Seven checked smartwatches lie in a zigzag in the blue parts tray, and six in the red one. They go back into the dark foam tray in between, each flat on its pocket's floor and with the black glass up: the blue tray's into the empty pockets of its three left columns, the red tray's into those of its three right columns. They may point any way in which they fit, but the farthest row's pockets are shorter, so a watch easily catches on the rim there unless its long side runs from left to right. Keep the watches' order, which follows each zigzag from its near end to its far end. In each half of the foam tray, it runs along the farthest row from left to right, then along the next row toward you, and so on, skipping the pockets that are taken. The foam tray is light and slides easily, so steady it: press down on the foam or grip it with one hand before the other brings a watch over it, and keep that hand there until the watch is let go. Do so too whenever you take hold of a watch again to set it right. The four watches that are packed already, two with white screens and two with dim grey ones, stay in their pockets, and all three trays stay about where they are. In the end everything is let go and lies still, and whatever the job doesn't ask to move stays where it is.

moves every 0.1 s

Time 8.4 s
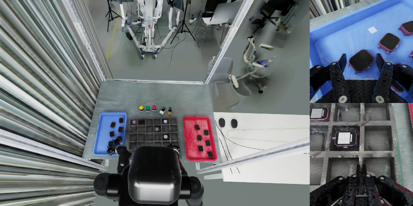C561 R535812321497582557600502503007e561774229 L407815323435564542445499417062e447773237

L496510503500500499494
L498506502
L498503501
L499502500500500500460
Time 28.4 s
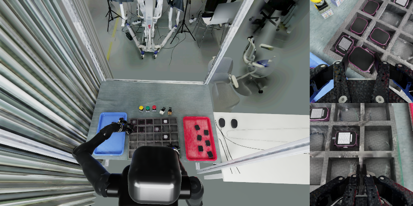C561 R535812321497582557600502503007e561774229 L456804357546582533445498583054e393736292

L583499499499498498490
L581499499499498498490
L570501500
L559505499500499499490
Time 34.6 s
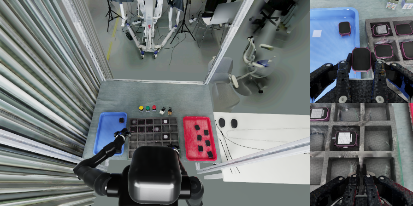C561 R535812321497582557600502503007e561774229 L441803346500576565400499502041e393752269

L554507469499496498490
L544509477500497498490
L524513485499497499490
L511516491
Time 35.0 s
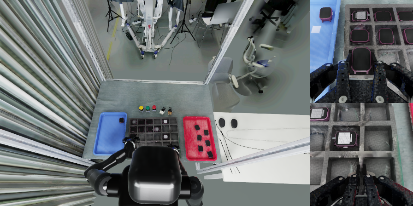C561 R535812321497582557600502503007e561774229 L455806337499576565400500498041e404762265

L501508499e512509487
L501503499e509508488
L500502498
hold
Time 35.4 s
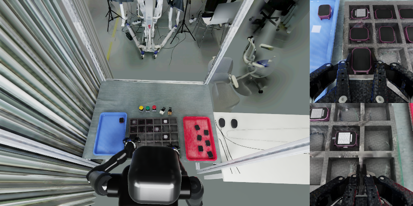C561 R535812321497582557600502503007e561774229 L455808337499577564400500498041e407764261

hold
hold
L500503500
L500507499
L500505499500500500514e511507487
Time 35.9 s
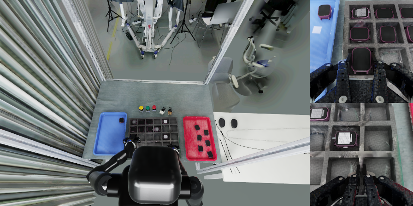C561 R535812321497582557600502503007e561774229 L455809337498576565400499498041e408765261

L500503498499499499509e513508485
L498494500499498499507
L495486504
L477484526499499500500e499498509
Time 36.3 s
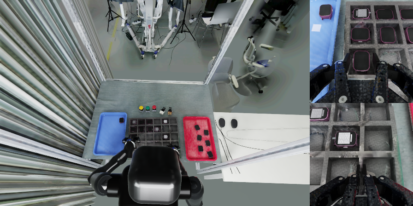C561 R535812321497582557600502503007e561774229 L453806339498577563400500498049e409766260

L460488543498497500500e498497516
L450493552497494499500
L448496556497496499500
L450496553498496500500
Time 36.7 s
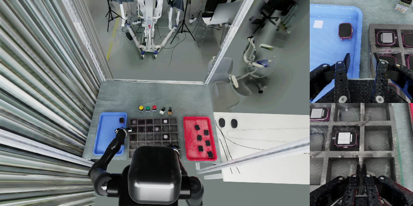C561 R535812321497582557600502503007e561774229 L435805358496581559400500493049e408763269

L456496546498496501500
L473501530
L484503519
L494504507
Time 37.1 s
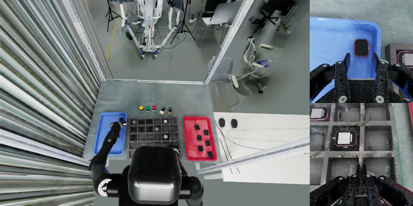C561 R535812321497582557600502503007e561774229 L425807369493582557400499490049e408760277

L499500503
L501498501
L501499501
L501499501
hold
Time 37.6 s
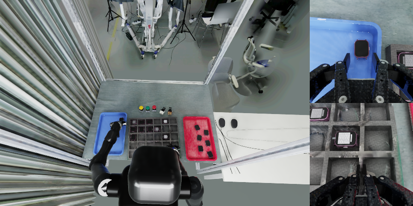C561 R535812321497582557600502503007e561774229 L425807370494582558400499490049e408759278

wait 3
L499509511
L498518521
L499521520
L501521514
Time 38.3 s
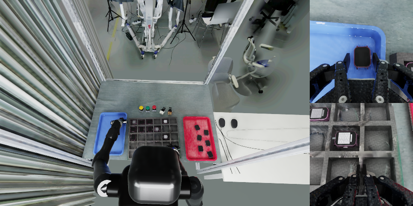C561 R535812321497582557600502503007e561774229 L424813377494581558401500490049e412759283

L501516507499500500494
L502511503499500499494
L502505501
L501503499
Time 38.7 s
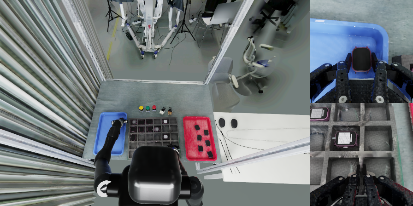C561 R535812321497582557600502503007e561774229 L424817378494582557401500490044e414759285

L501502500500500500460
L501502500500500500460
L501492499499500500460
L501483498499500500460
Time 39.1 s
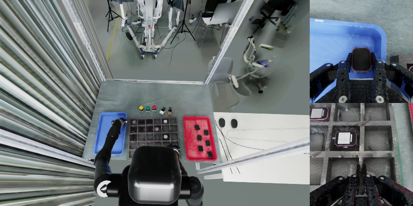C561 R535812321497582557600502503007e561774229 L425815378495582557401501490041e414759284

L510467491501501501460
L520459482
L539475468501503501490
L552493457500503501490
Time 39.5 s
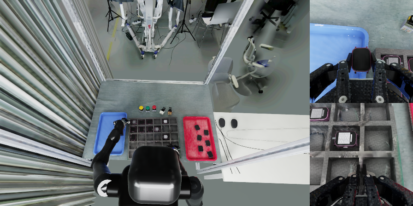C561 R535812321497582557600502503007e561774229 L436802369495581558400500491040e412761279

L561504449499504500490
L563503451500504500490
L561503451499503500490e532521473
L561503452499504499490e540522470
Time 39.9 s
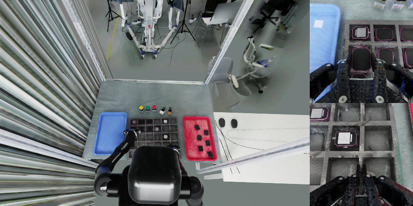C561 R535812321497582557600502503007e561774229 L459802349496581558400499495040e420767270

L554507459499503498490
L543511466
L525513480e526509476
L512515489e521507477
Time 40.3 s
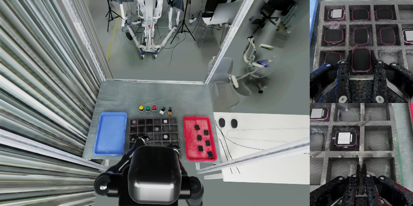C561 R535812321497582557600502503007e561774229 L473806338499581558400500498040e430772261

L502510495
L500504497
hold
hold
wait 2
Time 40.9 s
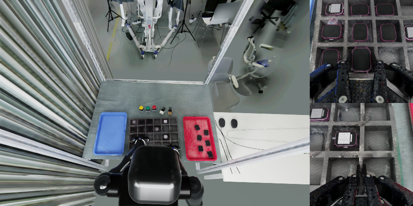C561 R535812321497582557600502503007e561774229 L473808337498582557400500497040e433773258

L500503501
L500506501
L500506500500501500514
L500503499499501500508
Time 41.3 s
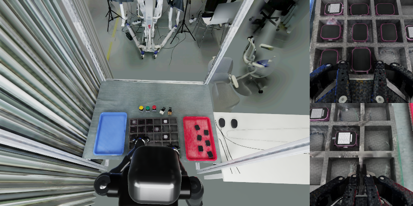C561 R535812321497582557600502503007e561774229 L473809338498581558400500498045e433773258

L499495497499500500506e504501495
L498488497e504501494
R500501500500500500523 L493487480500500499481
R500501500500500500523 L485489463500500499482
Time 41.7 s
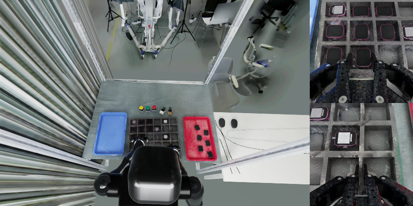C561 R535812321497582557600502503018e561774229 L471804333499581558400501497037e432773253

R500492500500500500518 L481497456499500500488
R500483500 L483502458e489495453
R518476497502511499529 L489506471e498496463
R537475493503521498529 L494509482
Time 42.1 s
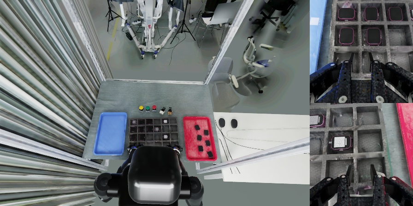C561 R540806320504582557600500492047e561773227 L465805320499582558400500498030e427772239

R553486487504528498519 L498505493
R564495485504531498500 L499502497
R569501482503533498500e495495482
R569499483504533497500
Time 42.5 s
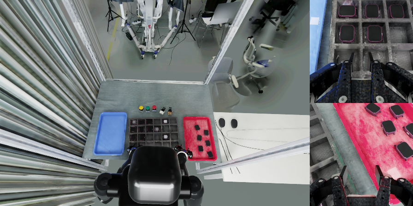C561 R565803313532578554587499450057e558772221 L465806319499582558400500497030e427772237

R569500482504532497500 Le504500496
R569500482503533497500 Le504500496
R569500482503533497500e477506511
R567499485504532497500e475509519
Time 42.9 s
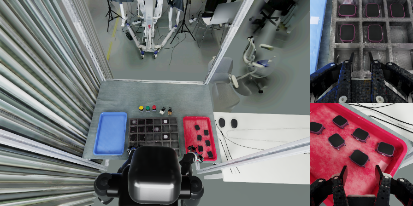C561 R593803305557574536555499416057e553773223 L465806319499582557400500497030e428772237

R557501485504528498500
R549501489504524498500
R531505493502516499500e488505521
R516507498501510500500e482504518
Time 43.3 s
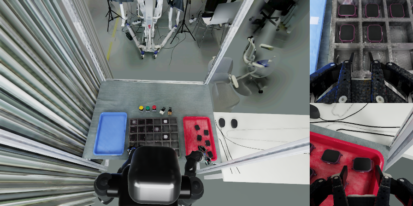C561 R610805301567571521529501404057e549775230 L465806319499582557400500498030e428772236

R504506499501505501500
R502500500
hold
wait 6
R511509503 L500506500
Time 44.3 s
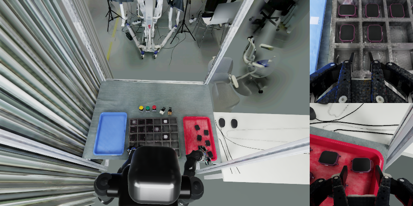C561 R611806301567571520526502404057e547776233 L465806319499582558400500498030e428772236

R521518506500501500500 L500512500
R522521505 L501516498
R515521505500502499500e498502514 L501516498
R508516502500501500494e493501511 L501512498499500500495
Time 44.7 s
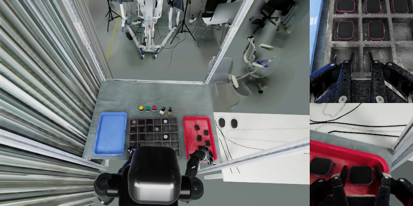C561 R618814302568571519525502403057e549776236 L465811319498581558400500498029e428771236

R501512501500501501494 L500508498499500500494
R501506500 L501505499
R499504501 L501504499
R500501500500500500460 L501502499499500499475
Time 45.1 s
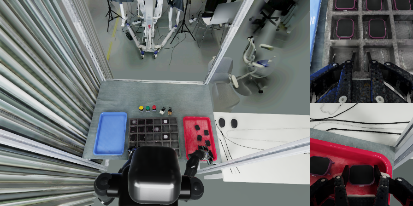C561 R619816302568571518524502403051e548777238 L465812319498581558400500498019e428771235

R500501500500500501460 L501501499500500499475
R500493500500500501460 L500501499500500500486
R500484500500500500460 L500501499499500500493
R491468507500494499460 L500501499499500500493
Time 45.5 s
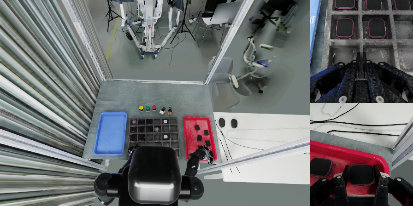C561 R618812303567572519525501403051e548776237 L465813319499582558400500498007e428771235

R480458513500488500490 L500501500500500500493
R461470526501483499490
R446488535501480499490
R435500538500478501490
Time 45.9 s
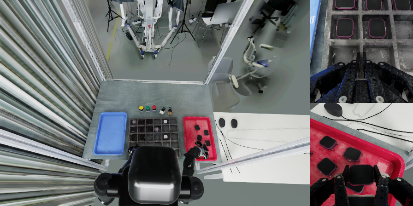C561 R601802314561571535548501412051e547776235 L465813319499582558400500497007e428771235

R437500537500479500490
R436500538500479500490e502501507
R436500539500479501490e509501512
R438499539500478500490
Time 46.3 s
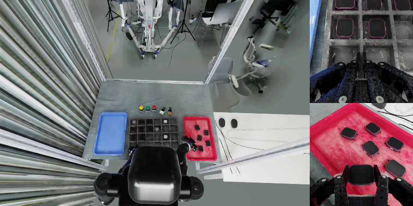C561 R576803330548572551572501430051e546777239 L465813319499582558400500497007e428771235

R437499539501478500490
R436499539501478500490
R436499539500478500490e507500531
R436498539500479500490e511498536
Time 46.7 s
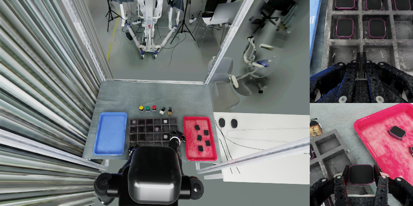C561 R551803346530572563589502455051e546777249 L465813319499582558400500497007e428771235

R439498539501479499490
R437498539501478499490
R436498539501478499490
R438497538501480500490e498488546
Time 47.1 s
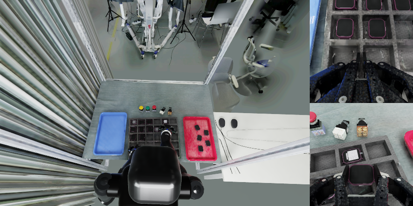C561 R526803362509572569599502484051e544774263 L465813319499582558400500497007e428771235

R440497537501480500490e499485548
R454500532501483498490
R462505525501487499490
R478509514500491500490
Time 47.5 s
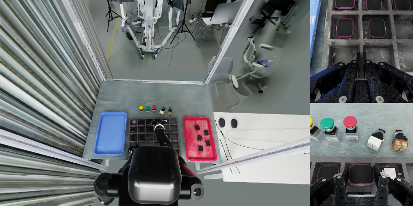C561 R508805374494571570600502506051e543769277 L465813319499582558400500497007e428771235

R490511506500494500490e508494513
R499508502e510497508
R502502501
hold
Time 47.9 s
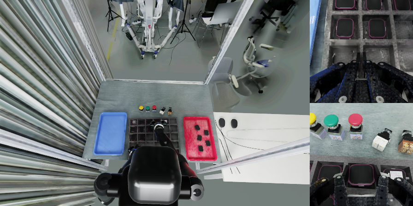C561 R507807375492571570599502510051e544768279 L465813319499582558400500497007e428771235

hold
hold
R500503501
R500506501
R500506500500500500514
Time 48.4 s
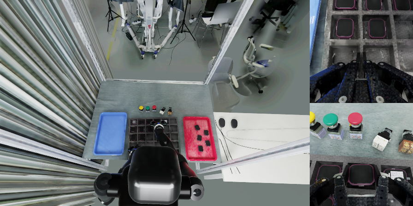C561 R507808375492571570599501510051e544768280 L465813319499582558400500497007e428771235

R500503500500500500514
R502494498499502500512e511496507
R503487497499503500500e514496509
R521483488501507499500
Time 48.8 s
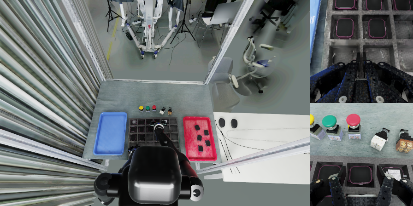C561 R509805373495571570600502505063e548768280 L465813319499581558400500497007e428771235

R538488475500512500500
R551498463498515500500
R555501460498516501500
R558503459498517501500
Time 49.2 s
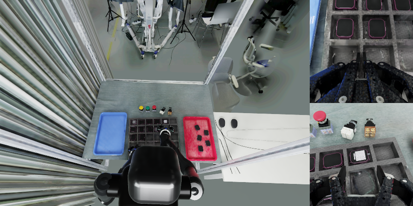C561 R528803359509572568599503484063e558772268 L465813319499581558400500497007e428771235

R558503459498517500500e514511452
R558503458498517500500e506510449
R557505456497518502500
R558504457498518501500
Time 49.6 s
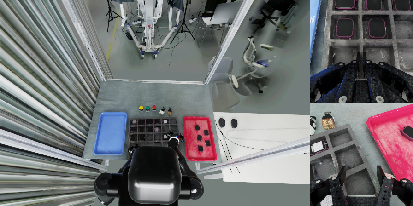C561 R551803342525574563592503460063e563775251 L465813319499581558400500497007e428771235

R558502458498518500500e502501454
R558502457498518500500e494501453
R557504456498519502500
R557503457498518501500
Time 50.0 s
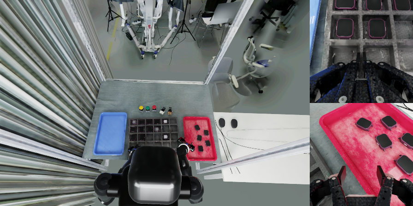C561 R573803325539576553578503438063e563774235 L465813319499581558400500497007e428771235

R557501458498517500500e493496466
R550502464498515500500e484498472
R541505468498514501500
R526506480499509500500
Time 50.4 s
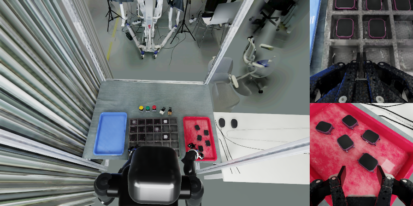C561 R591804312548577543565502424063e560773225 L465813319499581558400500497007e428771235

R514508489499505500500e483502495
R505507495e482503499
R501504497
hold
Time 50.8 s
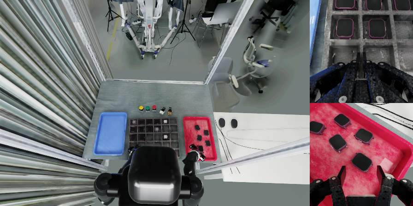C561 R593806310549577541562502422063e556773224 L465813319499581558400500497007e428771235

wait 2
R506509504
R511519509500501500500
R514522510
R513521510
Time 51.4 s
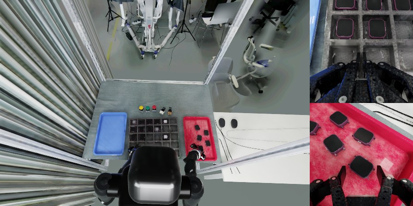C561 R597813313549577540562502421063e557774227 L465813319499581558400500497007e428771235

R510515507500501500494e497503509
R506509505500501500494e497502507
R503505503
R502503502
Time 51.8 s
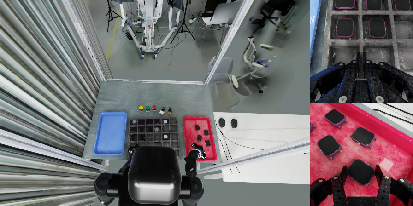C561 R600817314550577540561502421058e556775229 L465813319499581558400500497007e428771235

R501501501500500500460
R500500501500500500460
R500492501500500500460
R500485501500500500460
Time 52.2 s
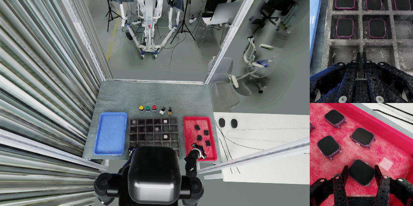C561 R600815314549578539561501421054e558774230 L465813319499581558400500497007e428771235

R494468509501491499460
R486457515501483500490
R471469530501474499490
R457487544501468499490
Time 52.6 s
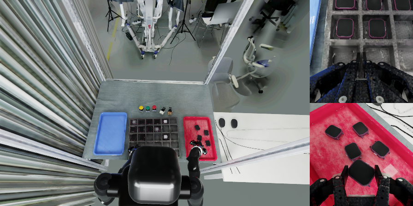C561 R591804323536577552581502441054e565773231 L465813319499581558400500497007e428771235

R449497550500466500490
R451498550500466499490
R451498550501466499490
R452497550501466500490
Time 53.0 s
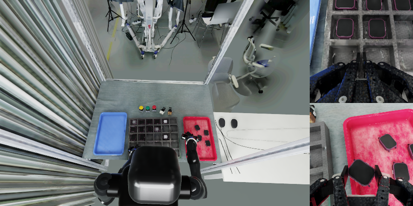C561 R571804344507577563599502487054e573772244 L465813319499581558400500497007e428771235

R452497550501466500490
R452496551501467499490
R454497549501468499490
R455496548501469500490
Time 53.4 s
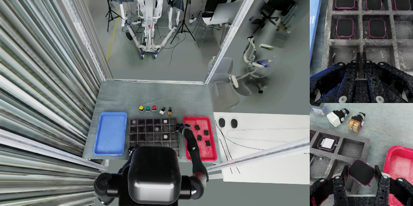C561 R551804363476577559594502535054e576767265 L465813319499581558400500497007e428771235

R465501540500475500490
R471504533501480499490
R483508518500487499490
R493509508500492500490
